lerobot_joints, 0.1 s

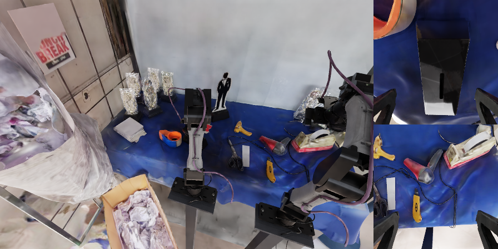R joints -13 74 91 -78 -6 -12, 278 -237 313, 49 -1 -87, 1 -100 1, 90. L joints 16 104 72 -61 0 -53, 300 276 78, -4 -2 -100, 93 -36 -3, 90. Camera -369 103 765, 71 24 -66, 32 -95 0
{"right_j1.pos": -13.0, "right_j2.pos": 74.2, "right_j3.pos": 90.9, "right_j4.pos": -78.0, "right_j5.pos": -6.0, "right_j6.pos": -12.3, "right_grip.pos": 100, "left_j1.pos": 15.9, "left_j2.pos": 103.8, "left_j3.pos": 71.9, "left_j4.pos": -60.5, "left_j5.pos": 0.1, "left_j6.pos": -52.7, "left_grip.pos": 100}

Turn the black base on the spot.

{"right_j1.pos": -13.0, "right_j2.pos": 74.2, "right_j3.pos": 90.9, "right_j4.pos": -78.0, "right_j5.pos": -6.0, "right_j6.pos": -12.3, "right_grip.pos": 100, "left_j1.pos": 15.9, "left_j2.pos": 105.3, "left_j3.pos": 68.6, "left_j4.pos": -54.0, "left_j5.pos": 0.0, "left_j6.pos": -52.5, "left_grip.pos": 100}
